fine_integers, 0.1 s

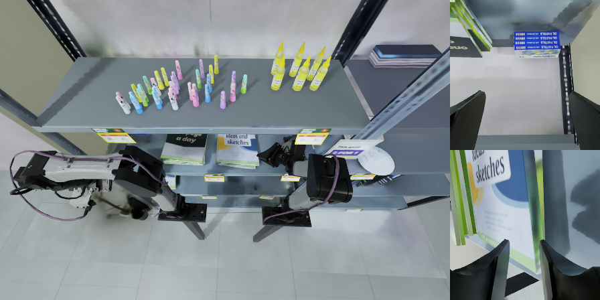R 282 -131 52, 64 60 -48, -7 -58 -81, 31. L 106 510 238, 49 3 -87, -3 100 2, 87. Camera -194 42 859, 53 1 -85, 4 -100 1
28221,-13145,5172,-21041,4622,-7256,3140,10592,50967,23771,-347,26327,324,8700

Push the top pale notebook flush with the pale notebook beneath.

28476,-13185,4993,-21204,4707,-7296,3138,10596,50949,23792,-351,26322,320,8700
